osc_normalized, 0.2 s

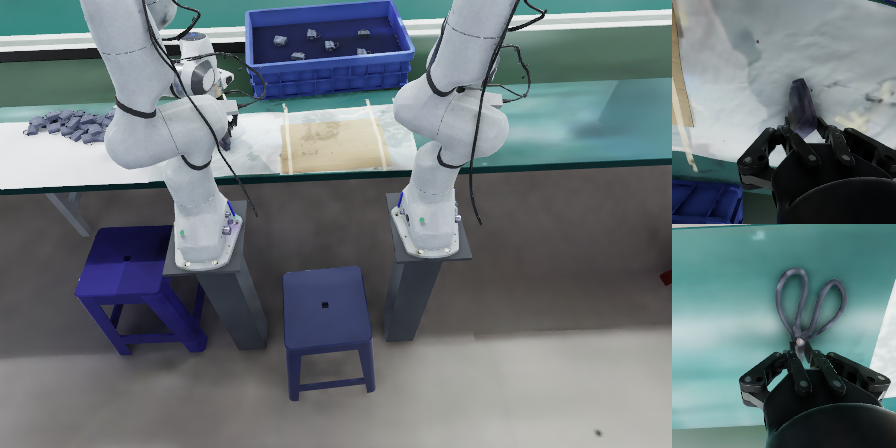R 346 -481 17, 0 0 -100, 6 100 0, 21. L 360 306 14, 0 0 -100, -20 98 0, 50. Camera -710 -24 934, 59 -2 -80, -6 -100 -1

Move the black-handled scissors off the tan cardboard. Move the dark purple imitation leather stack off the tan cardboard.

[-0.001, -0.002, -0.001, 0.000, 0.000, 0.000, 1.00, 0.000, 0.000, 0.000, 0.000, 0.000, 0.000, 0.78]
